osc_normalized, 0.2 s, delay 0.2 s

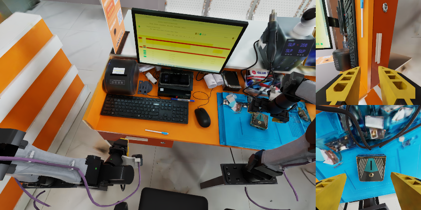R 248 -523 57, 10 -4 -99, -41 -91 -1, 93. L 119 107 37, 79 -28 -55, -56 4 -83, 33. Camera -84 -22 707, 52 -1 -86, -2 -100 1

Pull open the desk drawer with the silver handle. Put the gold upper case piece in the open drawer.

[0.006, -0.003, -0.005, -0.006, -0.008, -0.001, -1.00, 0.029, -0.066, -0.180, 0.042, -0.106, 0.043, 0.31]
